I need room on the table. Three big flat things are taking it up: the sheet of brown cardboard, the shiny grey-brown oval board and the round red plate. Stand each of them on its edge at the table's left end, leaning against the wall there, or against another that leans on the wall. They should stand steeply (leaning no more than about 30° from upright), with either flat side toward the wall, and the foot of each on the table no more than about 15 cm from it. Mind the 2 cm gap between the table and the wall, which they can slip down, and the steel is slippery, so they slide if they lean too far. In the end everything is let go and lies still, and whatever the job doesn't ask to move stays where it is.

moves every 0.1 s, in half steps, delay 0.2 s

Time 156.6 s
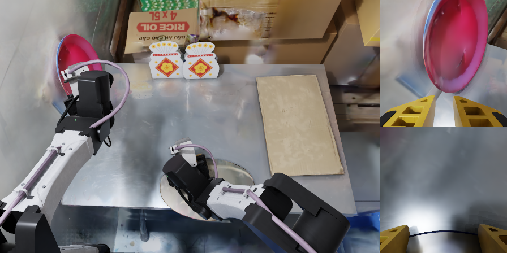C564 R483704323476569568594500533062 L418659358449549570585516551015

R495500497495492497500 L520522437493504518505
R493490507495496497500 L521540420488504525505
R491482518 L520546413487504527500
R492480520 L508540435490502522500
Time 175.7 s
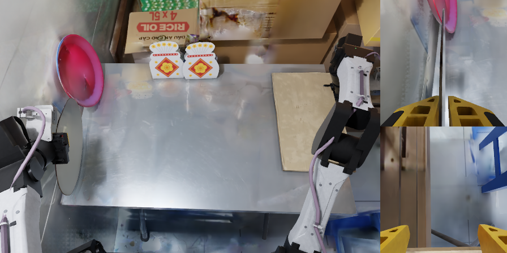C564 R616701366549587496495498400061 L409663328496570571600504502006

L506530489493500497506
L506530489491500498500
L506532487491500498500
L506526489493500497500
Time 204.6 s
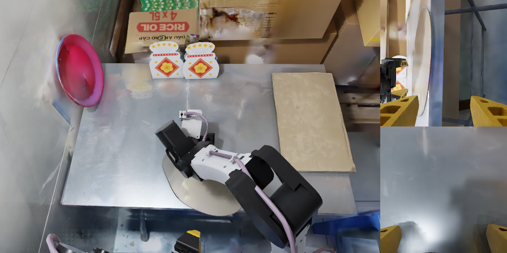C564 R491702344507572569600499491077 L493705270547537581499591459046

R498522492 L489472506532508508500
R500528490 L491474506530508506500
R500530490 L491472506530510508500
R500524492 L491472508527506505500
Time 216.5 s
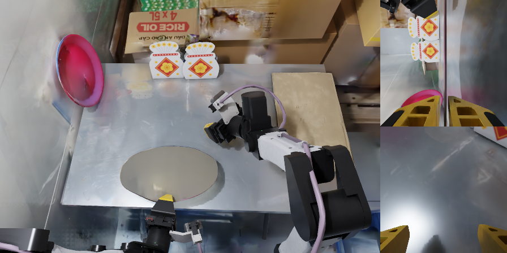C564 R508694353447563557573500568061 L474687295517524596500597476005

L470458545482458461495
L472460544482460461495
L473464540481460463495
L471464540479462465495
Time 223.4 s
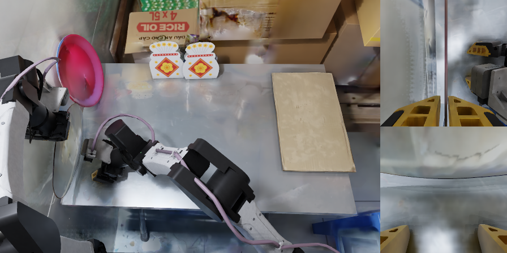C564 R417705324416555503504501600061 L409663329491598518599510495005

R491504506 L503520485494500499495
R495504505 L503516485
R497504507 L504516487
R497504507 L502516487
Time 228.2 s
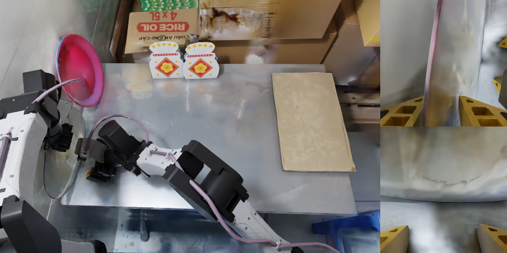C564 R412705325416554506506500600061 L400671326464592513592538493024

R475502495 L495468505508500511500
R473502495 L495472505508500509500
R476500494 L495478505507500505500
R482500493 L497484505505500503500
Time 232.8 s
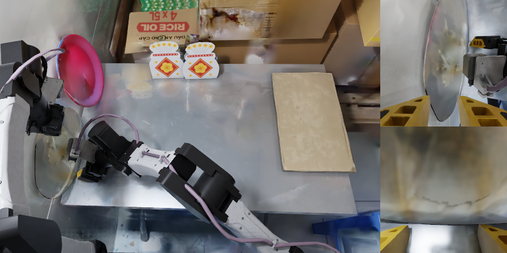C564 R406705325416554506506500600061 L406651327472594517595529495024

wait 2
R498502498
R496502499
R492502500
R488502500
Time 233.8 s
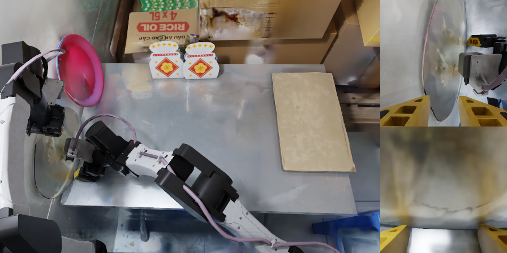C564 R404705325416553505506500600061 L406651327472595516595529494024

R506498499
R514496499
R530494496
R548492495
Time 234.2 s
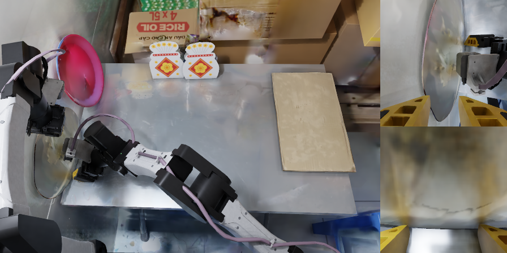C564 R403705325416553505506500600061 L406651327472595516595529494024

R564480496
R567472499
R564466506
R557462511
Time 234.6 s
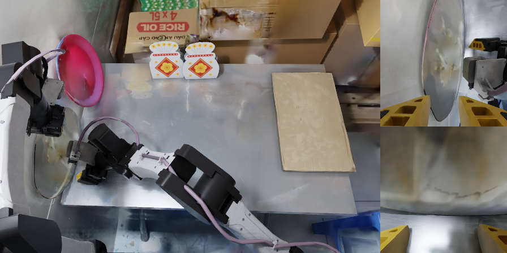C564 R407705323416554505506500600061 L406651327472595516595529494024

R543462514
R538458515505502503500
R536456517507502505500
R536452517507502505500
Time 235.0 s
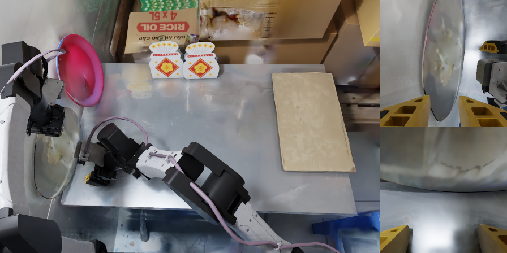C564 R413704321417555503505502600061 L406651327472595516595529494024

R536452517507502505500
R534450518507502505500
R532446518507502505500
R528446519509502506500
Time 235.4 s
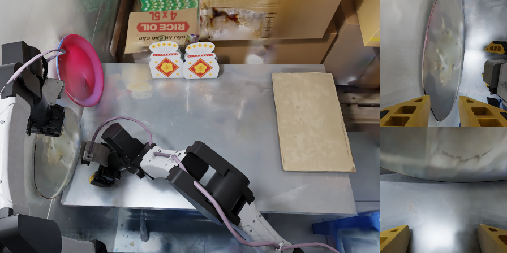C564 R416704321417556502505503600061 L406651327472595516595529494024

R522444520509502506500
R518446521509500506500
R516446521510500508500
R514442522512502508500
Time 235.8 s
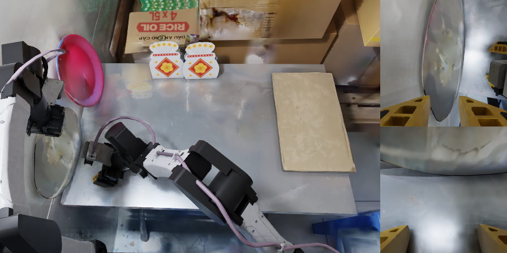C564 R418704321418557502505504600061 L406651327472595516595529494024

R514444522510502508500
R508446521510502508500
R499448516512500510500
R492450510512498510500
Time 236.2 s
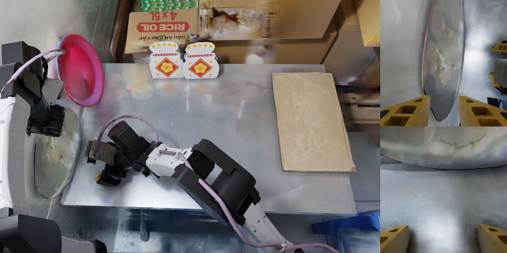C564 R421704322418558502506505600061 L406651327472595516595529494024

R489458504510498508500
R490474502505498505500
R492488500
R492494500
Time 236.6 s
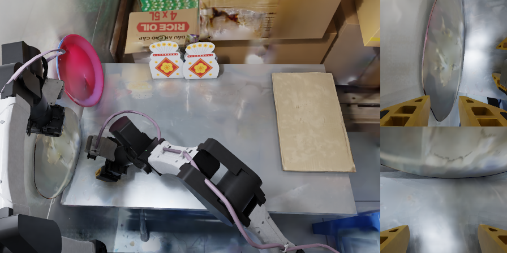C564 R421699323417555505506501600061 L406651327472595516595529494024

R494494501
R494494503
R494494503
R494494503
R494494503
R494494503
R496496503
hold
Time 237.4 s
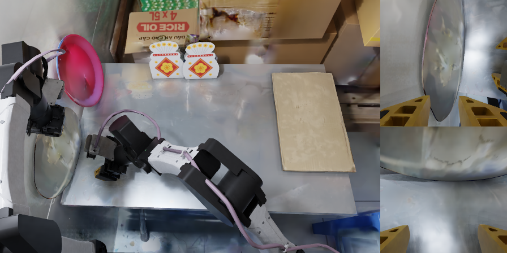C564 R421698324416555505506501600061 L406651327472595516595529494024

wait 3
R500504498
hold
R500504500
hold
R500504500
R502504498
R502504498
R516504507498506498500
R529504515493514497500
R552502527488524492500
R579502540484536489500
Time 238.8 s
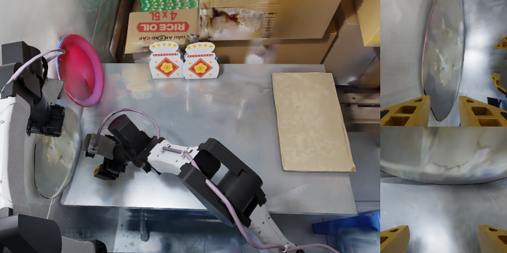C564 R421697324416554505507500600061 L406651327472595516595529494024

R575498538486534491500
R579496538484538491500
R584502533482540489500
R576506526482536489500
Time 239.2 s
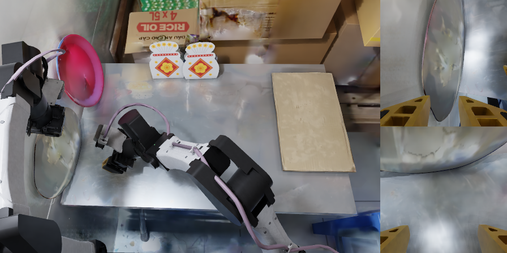C564 R429696330419557514520504598061 L406651327472595516595529494024

R581504531482540489500
R587506530482542489500
R580506523484538491500
R585506526484540491500
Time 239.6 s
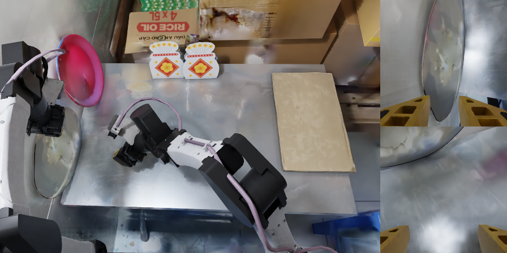C564 R439696335424561523536510593061 L406651327472595516595529494024

R589508528482542491500
R581508521484538493500
R586508524484540493500
R590508521482542491500
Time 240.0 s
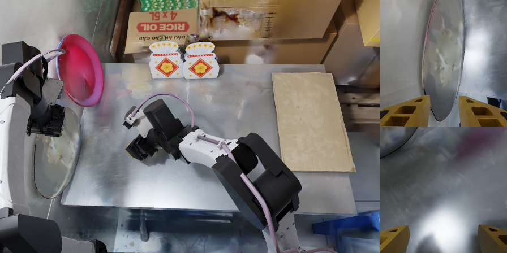C564 R450695341431565532553514584061 L406651327472595516595529494024

R581510519484538493500
R586506522486540492500
R592508521484542493500
R582510515486538492500
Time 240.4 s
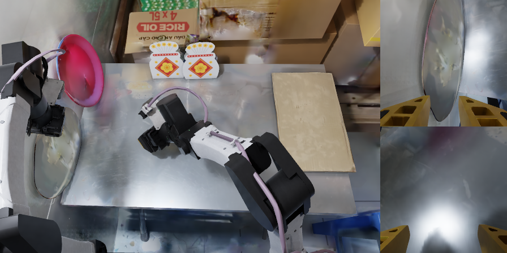C564 R461695346439569539567518572061 L406651327472595516595529494024

R587508518487540494500
R593510517484542493500
R584510514487538494500
R589508515489542494500
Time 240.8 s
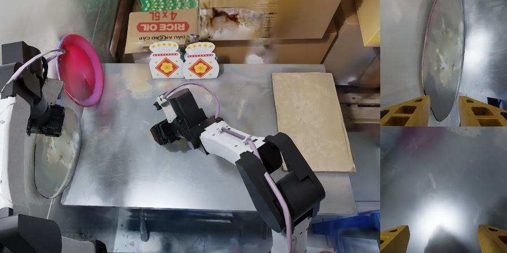C564 R472695350448573545579520559061 L406651327472595516595529494024

R592508513486544492500
R583510508486540492500
R589508515489542494500
R591504517489544494500
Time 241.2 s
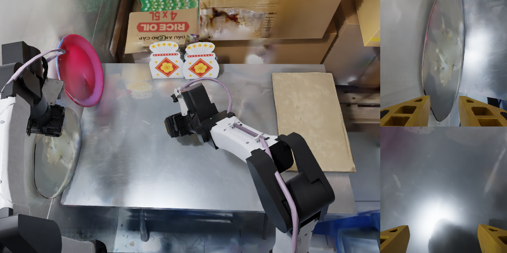C564 R483695354459577549589521542061 L406651327472595516595529494024

R583500517491538496500
R585494520493540495500
R588488522493542495500
R578484524495540497500
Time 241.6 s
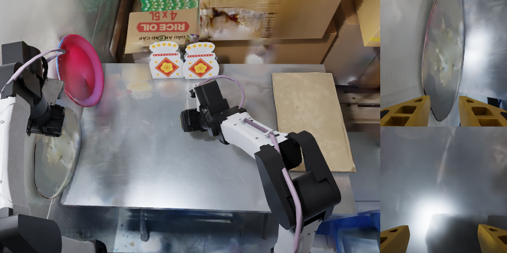C564 R496697356471582550595520523061 L406651327472595516595529494024

R581478529497542496500
R587482526497544496500
R580486521497540496500
R585490520495542495500
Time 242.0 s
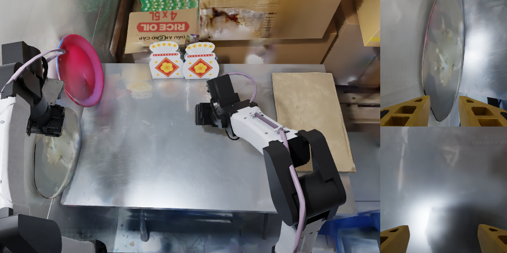C564 R508697359482585550598519505061 L406651327472595516595529494024

R587492520495542493500
R579494519495538495500
R587502516493540493500
R590510513491544494500
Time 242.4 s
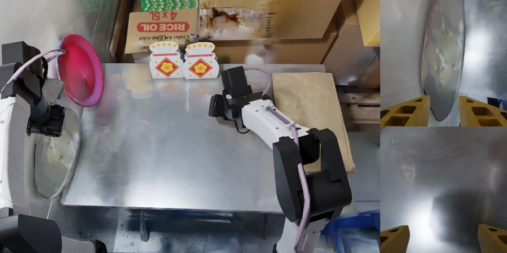C564 R520695363492586550598517486061 L406651327472595516595529494024

R582516511491540494500
R587522510488542492500
R591522507486542492500
R583520506491540494500
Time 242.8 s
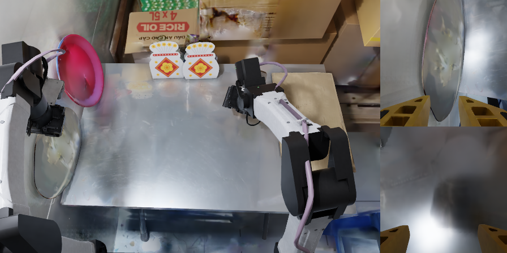C564 R532693365502588548594515468061 L406651327472595516595529494024

R587520506491542494500
R590520503488542492500
R582522502490538492500
R588520503490540492500
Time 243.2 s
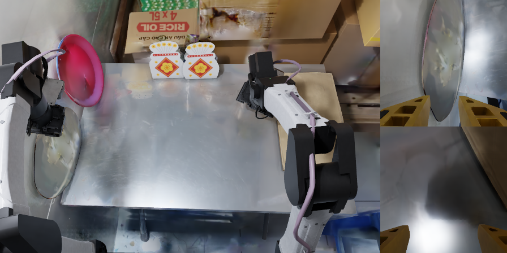C564 R543694367512590543586512451061 L406651327472595516595529494024

R592520501490542492500
R582520502490538492500
R586522500490540492500
R589522499490542492500
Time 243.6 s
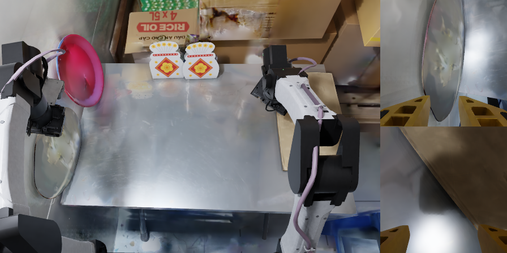C564 R556694369521591536576508436061 L406651327472595516595529494024

R583522498493540493500
R589520495492542491500
R591520495492544491500
R583522496492540491500
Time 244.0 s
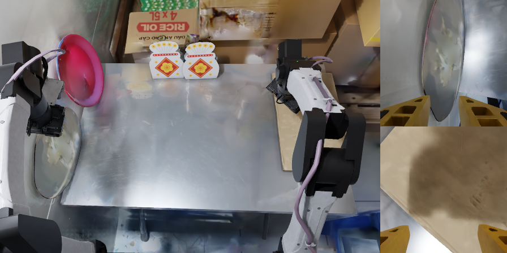C564 R568695370528591529564505423061 L406651327472595516595529494024

R590524493494542491500
R594524490492544489500
R586522490494540491500
R589524489494542489500
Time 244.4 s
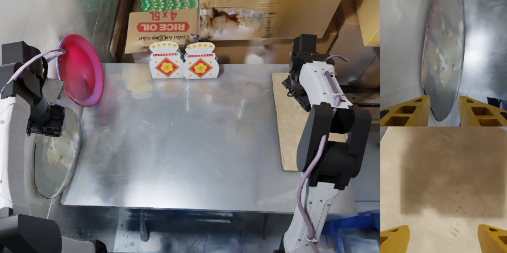C564 R580695371534591522548503412061 L406651327472595516595529494024

R591524484494542489500
R583524486494538489500
R588526481494540489500
R590526479494542489500
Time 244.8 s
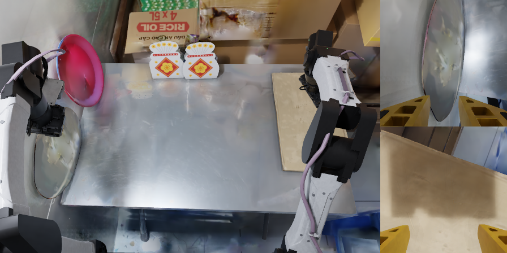C564 R593696371540590514531501405061 L406651327472595516595529494024

R581526478496538489500
R575530475494536489500
R564530473494532491500
R555530477494528491500
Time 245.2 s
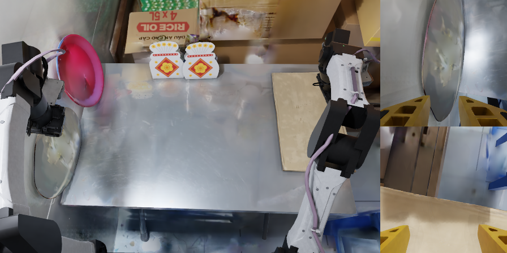C564 R605697370544589507514501401061 L406651327472595516595529494024

R548530476494524491500
R537526479493520493500
R526530479491514494500
R521536482493512493500
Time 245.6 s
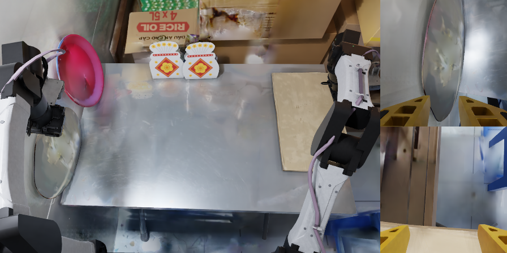C564 R612698369547588503503502400061 L406651327472595516595529494024

R519540480491510496500
R519546480491510496500
R516552479489508496500
R514552479489508496500
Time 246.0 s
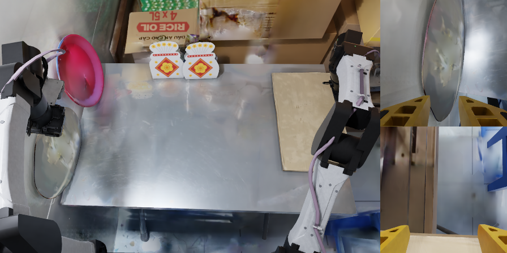C564 R614698369548588502500503400061 L406651327472595516595529494024

R512548475487508496500
R509548474487506496500
R509546474487506496500
R509544472485506499500
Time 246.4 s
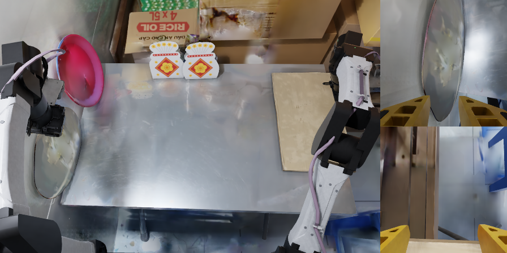C564 R615700370548588503499504400061 L406651327472595516595529494024

R509538472485506499500
R509538472487506498500
R508532476489506498500
R504522481491504498500
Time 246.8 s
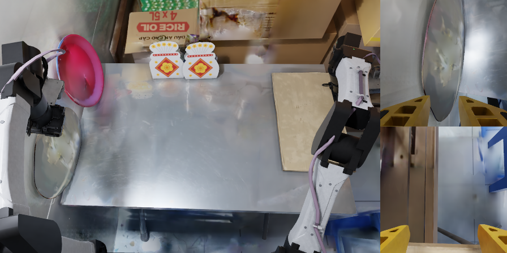C564 R615702369549587501498503400061 L406651327472595516595529494024

R502510491
R499504496
hold
hold
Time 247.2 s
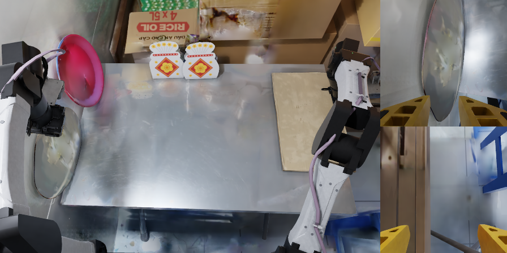C564 R616705366550587497496498400061 L406651327472595516595529494024

R498502500
R498502500
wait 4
R490500502
R482500501
R470498502
R456490506502498500500
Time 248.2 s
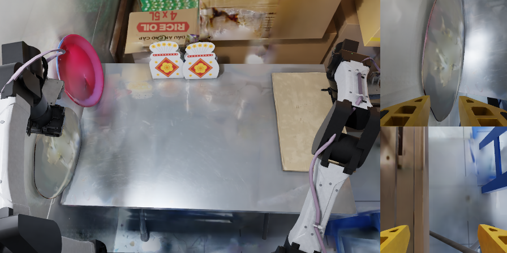C564 R616706365549587495496497400061 L406651327472595516595529494025

R440488507502492502500 L504498499
R428488508503486504500 L510496500
R416492508503482506500 L540494494501504504500
R407496506503480507500 L567492489503508506500
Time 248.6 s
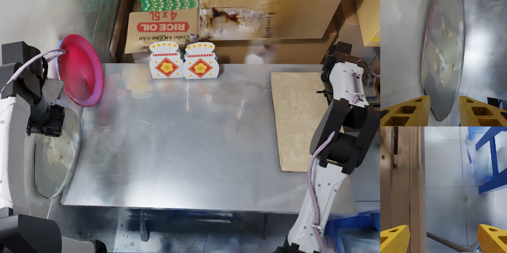C564 R613707364552585494494496400061 L406652327472595516595529494025

R416498506502482510500 L562490486505506507500
R411502503500480512500 L556492475511508512505
R401508505501478514500 L557496467516514517505
R404510500501480514500 L557498469518518519500
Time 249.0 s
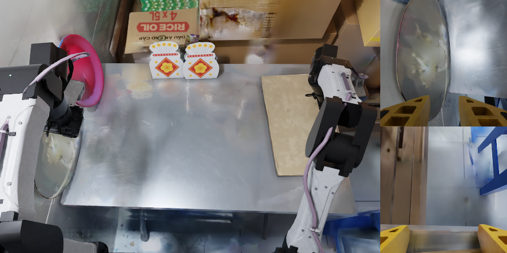C564 R605705364556583497499497400061 L417653327473595517594530486026

R400510497501480516500 L553502467520518521500
R397510494501480516500 L553506467520520521500
R405510494501484516500 L539504470518514519500
R400510491501484516500 L539504472520516517500
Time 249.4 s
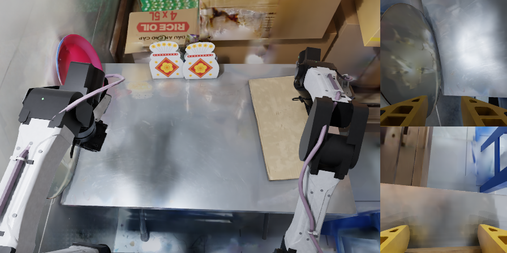C564 R595705363556583501507496400061 L429656322469591528589538474029

R398510487501484516500 L543508471524518518500
R408510489501486516500 L534506475521516514500
R404510486501486516500 L533506473523516514506
R403510482501486516500 L539508472525520515506
